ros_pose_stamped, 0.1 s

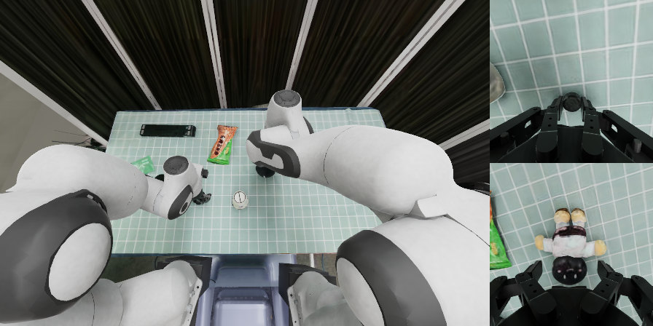R 508 -72 133, 2 0 -100, -20 -98 -1, 85. L 306 220 23, -10 1 -100, -9 -100 0, 27. Camera 142 10 876, 38 3 -93, 7 -100 0
right_pose: {position: {x: 0.5084, y: -0.0719, z: 0.1329}, orientation: {x: -0.995, y: 0.103, z: -0.010, w: 0.002}}
right_gripper: {position: 0.0848}
left_pose: {position: {x: 0.3056, y: 0.2205, z: 0.0229}, orientation: {x: -0.998, y: 0.047, z: 0.050, w: 0.001}}
left_gripper: {position: 0.0273}

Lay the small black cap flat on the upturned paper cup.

right_pose: {position: {x: 0.5679, y: -0.0832, z: 0.0993}, orientation: {x: -0.994, y: 0.105, z: 0.002, w: 0.000}}
left_gripper: {position: 0.0163}
